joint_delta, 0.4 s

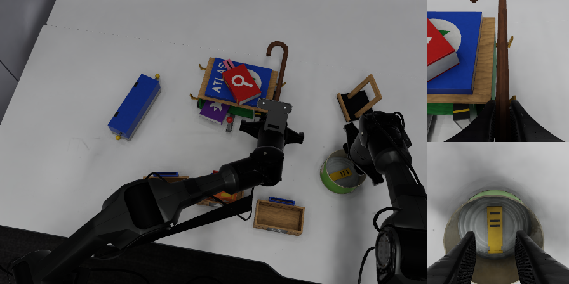R joints 4 111 -79 -11 58 70, 391 -313 93, 9 -15 -99, -87 -50 -1, 30. L joints -55 143 -120 58 49 -82, 464 -103 102, 80 -3 -61, -4 -100 0, 11. Camera 30 -37 944, 38 7 -92, 19 -98 0

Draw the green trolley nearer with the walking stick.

R500500500500500500499 L498491518508485490489
